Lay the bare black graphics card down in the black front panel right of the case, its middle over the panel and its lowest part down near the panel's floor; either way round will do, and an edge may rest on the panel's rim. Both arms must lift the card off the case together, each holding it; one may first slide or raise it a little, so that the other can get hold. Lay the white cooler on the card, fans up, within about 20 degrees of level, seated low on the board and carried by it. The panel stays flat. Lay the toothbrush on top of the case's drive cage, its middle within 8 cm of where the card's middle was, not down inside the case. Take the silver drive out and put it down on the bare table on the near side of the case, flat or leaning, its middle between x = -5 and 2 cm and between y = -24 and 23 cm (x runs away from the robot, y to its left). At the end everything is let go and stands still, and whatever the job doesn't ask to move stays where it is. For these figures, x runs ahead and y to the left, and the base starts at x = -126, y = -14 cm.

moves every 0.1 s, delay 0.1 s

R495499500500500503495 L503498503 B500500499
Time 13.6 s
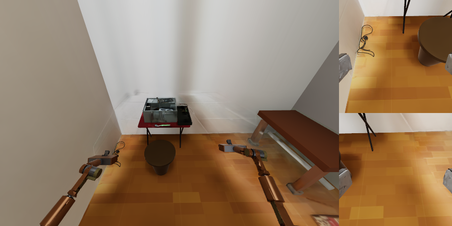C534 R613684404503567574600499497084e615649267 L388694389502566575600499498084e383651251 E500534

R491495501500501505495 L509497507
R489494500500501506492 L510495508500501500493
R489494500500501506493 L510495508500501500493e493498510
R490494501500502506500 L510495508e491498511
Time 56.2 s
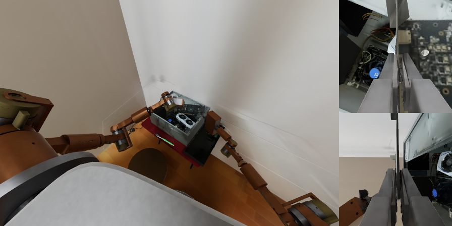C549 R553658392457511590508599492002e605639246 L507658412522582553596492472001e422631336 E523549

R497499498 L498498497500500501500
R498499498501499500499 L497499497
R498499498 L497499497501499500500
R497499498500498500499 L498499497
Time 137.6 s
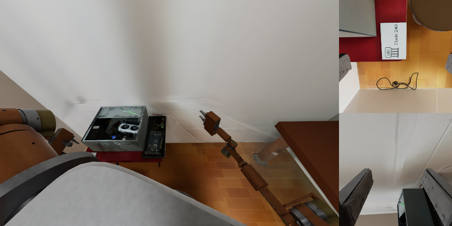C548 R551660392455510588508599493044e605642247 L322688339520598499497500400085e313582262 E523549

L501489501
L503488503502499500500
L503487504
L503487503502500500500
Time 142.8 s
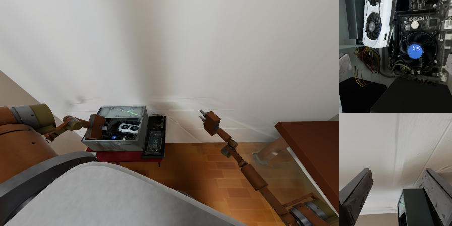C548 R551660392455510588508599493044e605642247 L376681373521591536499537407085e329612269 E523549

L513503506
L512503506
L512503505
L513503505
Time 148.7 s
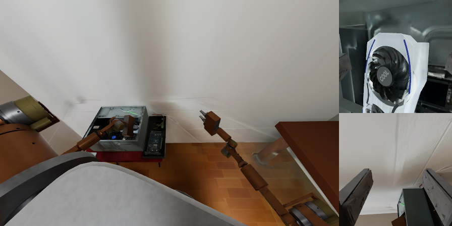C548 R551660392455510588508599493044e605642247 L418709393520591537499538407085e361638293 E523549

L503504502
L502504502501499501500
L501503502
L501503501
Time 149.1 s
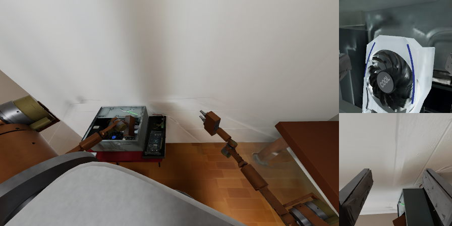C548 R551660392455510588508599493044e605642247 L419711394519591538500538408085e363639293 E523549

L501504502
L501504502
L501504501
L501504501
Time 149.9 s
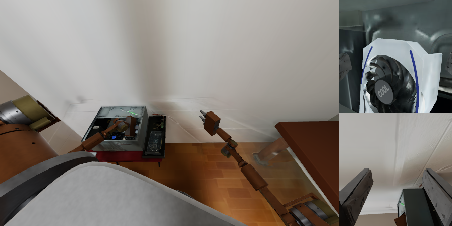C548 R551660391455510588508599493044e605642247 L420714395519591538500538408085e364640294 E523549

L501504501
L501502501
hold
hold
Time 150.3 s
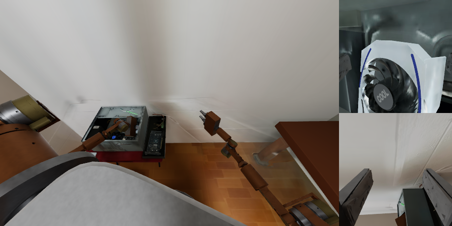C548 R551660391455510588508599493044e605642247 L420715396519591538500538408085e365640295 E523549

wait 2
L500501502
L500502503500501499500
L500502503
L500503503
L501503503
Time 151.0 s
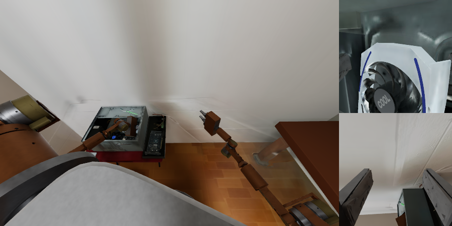C548 R551660391455510588508599493044e605642247 L421716397520590537499538408085e365640296 E523549

L501503502
L501503501
L500503501
L500504501
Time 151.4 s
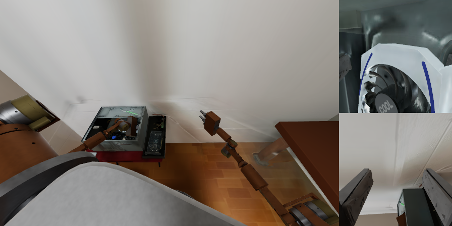C548 R551660391455510588508599493044e605642247 L421717398520590538499539408085e366640297 E523549

L501504501
L501502501
L501502501
L500504500
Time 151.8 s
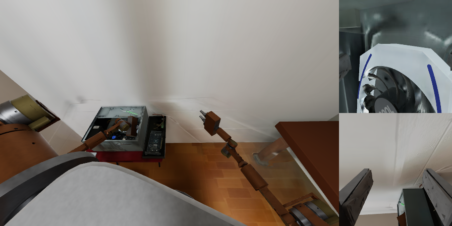C548 R551660391455510588508599493044e605642247 L421718398520590538499539408085e366640297 E523549

L500504500
hold
hold
hold
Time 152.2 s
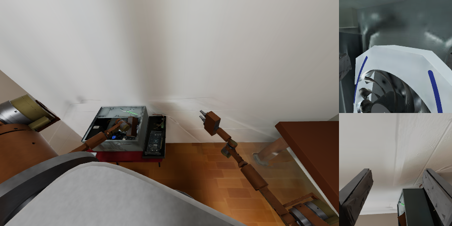C548 R551660391455510588508599493044e605642247 L421719398520590538500538408085e367640297 E523549

hold
L500500500499500500460
L500500500499500500460
L500500500500500500460
L500500499500500500460
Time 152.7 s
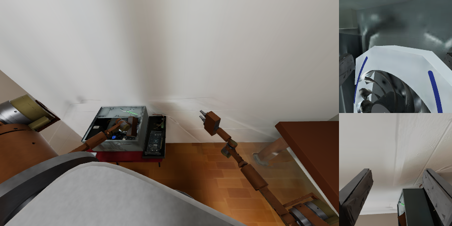C548 R551660391455510588508599493044e605642247 L421719398520591537499538408078e367640297 E523549

L500500500500500500460
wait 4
L499498499
L499496498
L498493496
L497489495
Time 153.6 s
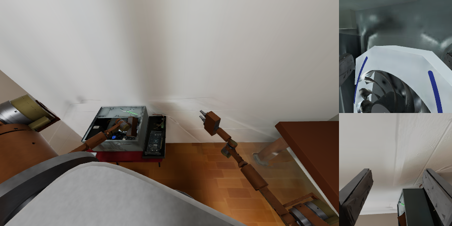C548 R551660391455510588508599493044e605642247 L421718397520591536500537407078e366640297 E523549

L498493497
L497493497
L496489495500499500490
L496488495
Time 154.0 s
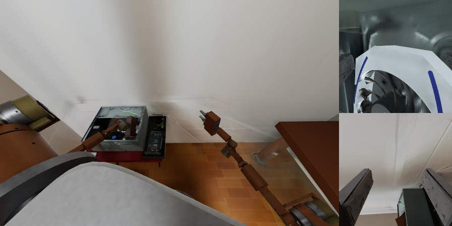C548 R551660391455510588508599493044e605642247 L420714395520591537500537407078e364639295 E523549

L496489495500498501490
L495489494
L495489494500498500490
L495489494
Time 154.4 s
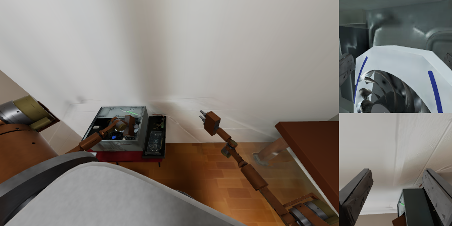C548 R551660391455510588508599493044e605642247 L418708393518591537503537407078e362639293 E523549

L496491496500498500490
L496491496
L495489495500498500490
L495488495500497500490
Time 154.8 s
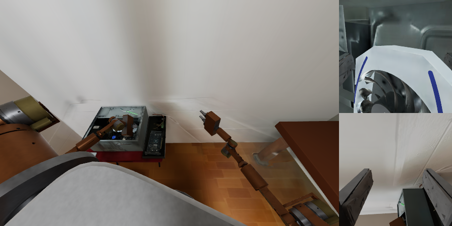C548 R551660391455510588508599493044e605642247 L416704391518591538506537407078e361638290 E523549

L495489495500497500490
L496489495
L497488497501497500490
L498487498500495501490
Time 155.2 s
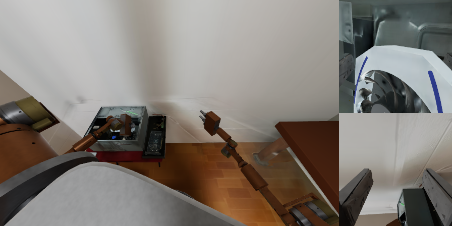C548 R551660391455510588508599493044e605642247 L414699389516591539510538408078e360638288 E523549

L498487498500496501490
L498486499501496500490
L498487499500496500490
L499489499500497500490
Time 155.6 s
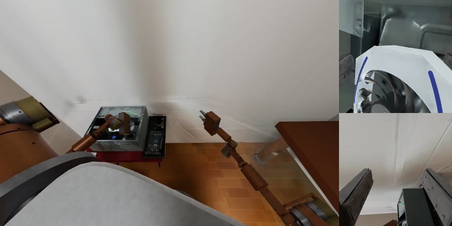C548 R551660391455510588508599493044e605642247 L414693388512591539516537409078e362639287 E523549

L500488500500496500490
L500487501500495500490
L501486502500495500490
L500486501500495500490
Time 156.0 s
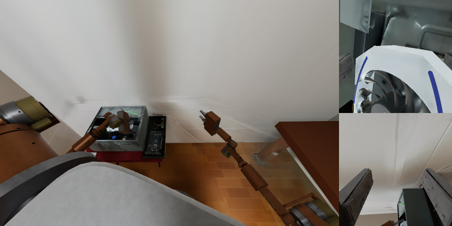C548 R551660391455510588508599493044e605642247 L414688388510591540522537410078e363640288 E523549

L501486501501495500490
L501486501500495500490
L501489501500496500490
L502490503500494500490
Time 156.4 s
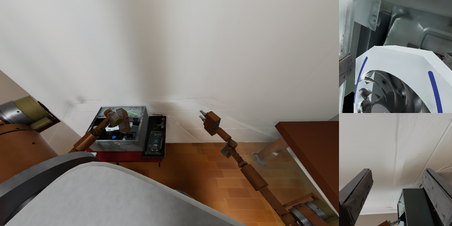C548 R551660391455510588508599493044e605642247 L414683388507591541529537412078e367641290 E523549

L505489503500492500490
L507487503501492500490
L506488503500492500490
L509492504500491500490
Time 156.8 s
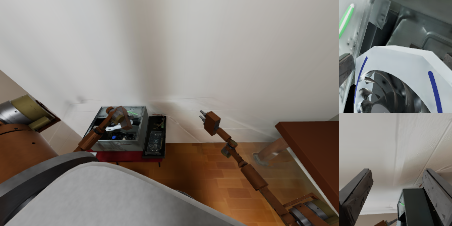C548 R551660391455510588508599493044e605642247 L416677390501591541541537417078e374643293 E523549

L512495505501489500490
L514497504500489500490
L509498502500494500490
L509498503500494500490
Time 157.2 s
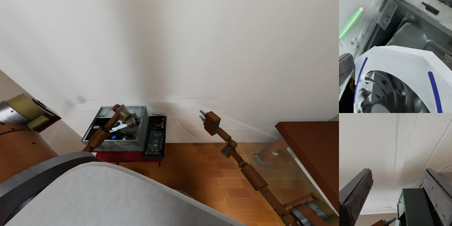C548 R551660391455510589508599493044e605642247 L420676391496591542552538423078e382646297 E523549

L511497504500490500490
L513496505500490500490
L509498503500494500490
L509498503500493500490
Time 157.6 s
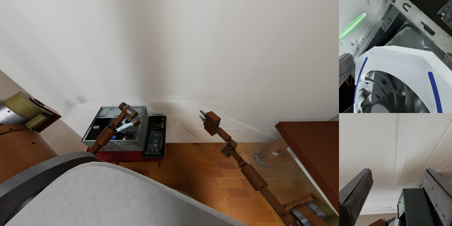C548 R551660391455510589508599493044e605642247 L425675393490591541562538431078e391647301 E523549

L511497504500490500490e516500512
L514496505500490500490e516499514
L508498503500494500490
L508498503501494500490
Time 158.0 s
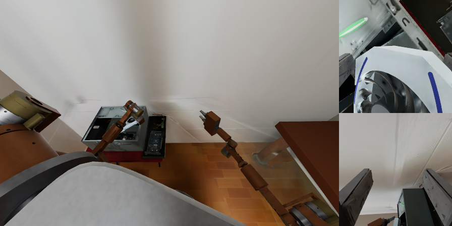C548 R551660391455510589508599493044e605642247 L429674394485591539570538440078e398647305 E523549

L511498503500491500490
L514498503500490500490
L511498503500493500490e508497513
L510499501500494500490e504497512
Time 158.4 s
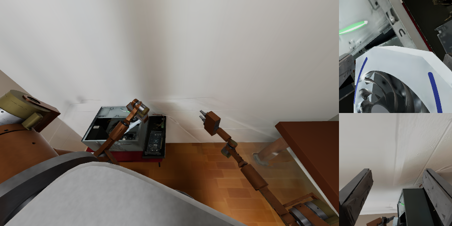C548 R551660391455510589508599493044e605642247 L434674394480591536578537450078e405647308 E523549

L511500501500493501490
L514500500500493500490
L515500500500493500490
L511500500500495500490e506497510
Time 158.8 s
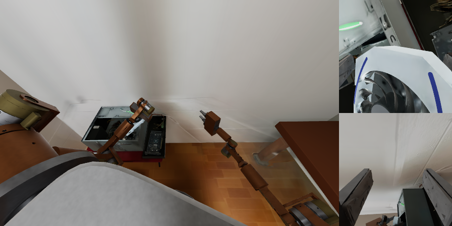C548 R551660392455510588508599493044e605641247 L438673395476591534583538458078e409646312 E523549

L511500500500495500490e503497511
L511501500500494501490
L514501500500493500490
L515501499500493500490
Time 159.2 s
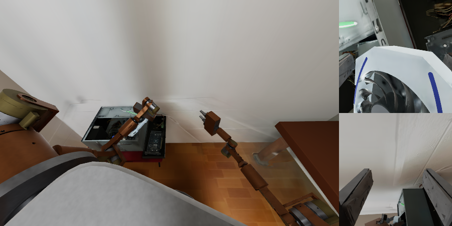C548 R551660392455510588508599493044e605641247 L444674395472591532587538468078e414645315 E523549

L514500499500494500490e508496511
L508500500500497500490e498496512
L508500501500497500490
L511501500500494500490
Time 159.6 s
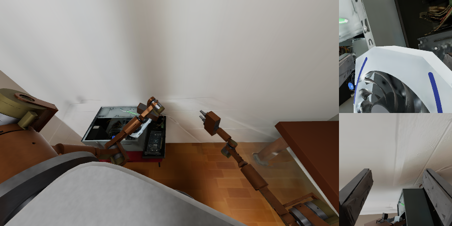C548 R551660392455510588508599493044e605641247 L448674395470591529589538475078e418643318 E523549

L514501499500493500490
L514501499500493500490e509495511
L514501499500494500490e507494513
L507500500
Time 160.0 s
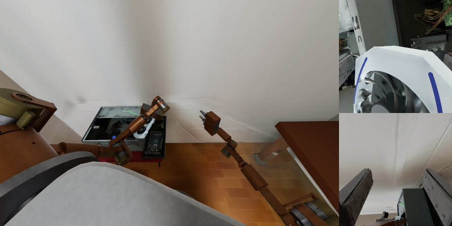C548 R551660392455510588508599493044e605641247 L454675394467591526591537483078e423642321 E523549

L508501500500496500490
L512502499500494500490
L514501499500494500490e509493511
L514501499500493500490e508493514
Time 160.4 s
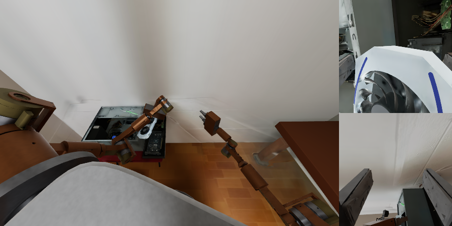C548 R551660392455510588508599493044e605641247 L459676393465591523592538492078e427640323 E523549

L513501500499494500490
L510506500499495500490
L507511500500495500490
L506512499500495500490e501497506
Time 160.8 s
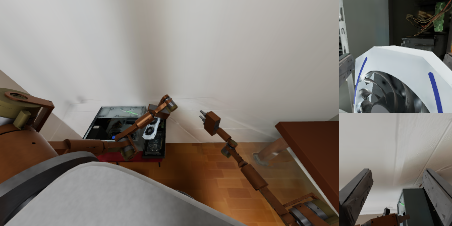C548 R551660392455510588508599493044e605641247 L463678394463591519593538500078e430638327 E523549

L506512499500494500490e499496508
L503508501500496501490
L499509501
L497513500500499500490
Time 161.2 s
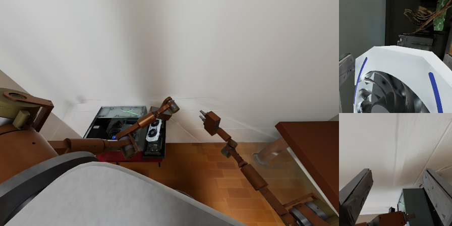C548 R551660392455510588508599493044e605641247 L465682393461591517592538506078e431637328 E523549

L497513500
L497513499500498500490e491500505
L497514499e490499507
L496514501500499500490
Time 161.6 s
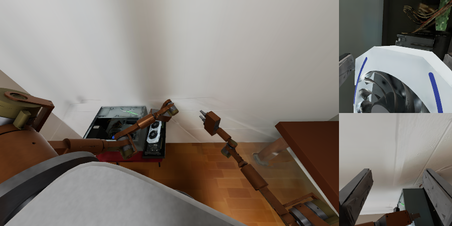C548 R551660392455510588508599493044e605641247 L463689393461591516592538508078e429638328 E523549

L496513500500498500490
L497510500
L498510500
L497512500500499500490e494499505
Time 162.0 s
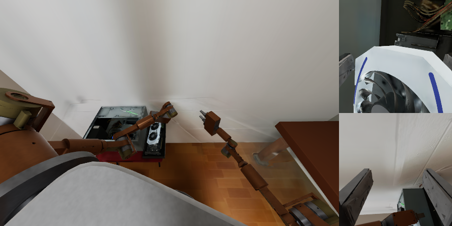C548 R551660392455510588508599493044e605641247 L462693393461591516592538510078e427638328 E523549

L497513500e493499506
L496514500499499501490
L496514500
L496513500500499500490
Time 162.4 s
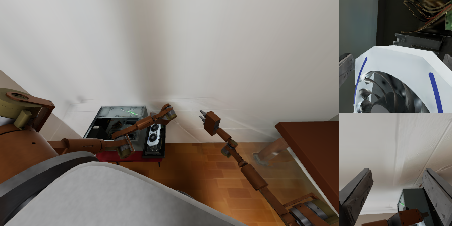C548 R551660392455510588508599493044e605641247 L461699393460591515592538512078e425638329 E523549

L497512500
L498507500
L498506500e494499505
L498509500e493499505
